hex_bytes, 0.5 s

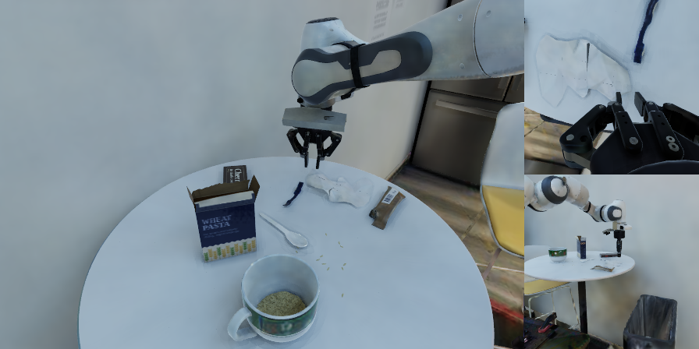R 115 457 736, -1 100 0, -95 -1 30, 23. Camera 508, -2 55 83, 100 3 0

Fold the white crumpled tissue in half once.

7F481E8D582A811803B93
